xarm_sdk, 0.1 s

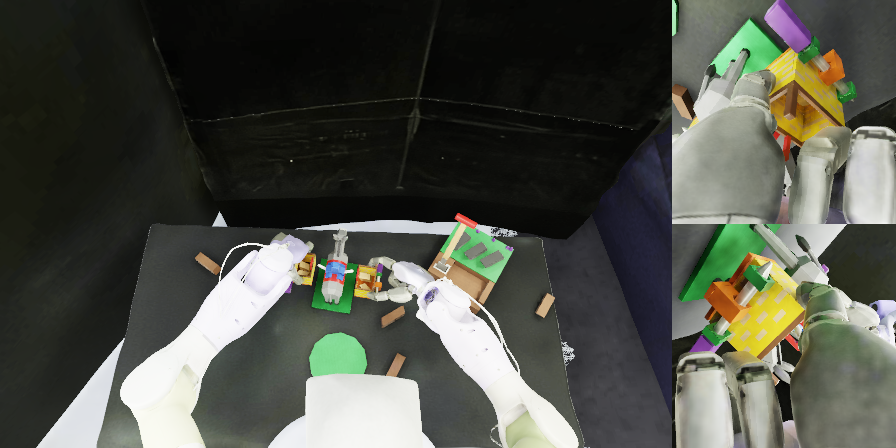R 528 -83 109, 1 79 -62, -99 9 10, 65, tips -49 -66 199, -48 -144 197, -18 -81 94, 4 -77 91, 19 -89 78. L 573 113 125, 0 0 -100, 98 -18 0, 65, tips -52 65 198, -51 144 197, -19 77 97, 5 76 97, 19 85 80. Camera 75 38 1285, 47 -2 -88, -2 -100 1
right.set_servo_cartesian([528.4, -82.7, 108.7, 171.1, 51.2, -102.1])
right.set_gripper_position(592)
right.move_thumb(-49.0, -65.7, 198.8)
right.move_index(-48.3, -144.5, 196.5)
right.move_middle(-17.8, -80.9, 93.8)
right.move_ring(3.8, -77.5, 91.1)
right.move_little(19.0, -89.1, 77.6)
left.set_servo_cartesian([573.4, 113.1, 125.1, 179.9, -0.2, 79.9])
left.set_gripper_position(578)
left.move_thumb(-51.9, 65.5, 197.7)
left.move_index(-51.1, 144.2, 197.0)
left.move_middle(-19.2, 77.2, 97.2)
left.move_ring(4.6, 75.9, 97.2)
left.move_little(18.6, 85.4, 80.4)

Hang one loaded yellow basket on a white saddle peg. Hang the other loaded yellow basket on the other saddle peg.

right.set_servo_cartesian([536.7, -83.2, 115.4, 170.5, 51.8, -102.4])
right.set_gripper_position(438)
right.move_thumb(-49.2, -65.1, 198.9)
right.move_index(-48.0, -143.8, 196.6)
left.set_servo_cartesian([573.3, 113.1, 125.0, 179.8, -0.1, 79.8])
left.set_gripper_position(434)
left.move_thumb(-52.0, 65.2, 197.6)
left.move_index(-50.8, 143.5, 197.0)
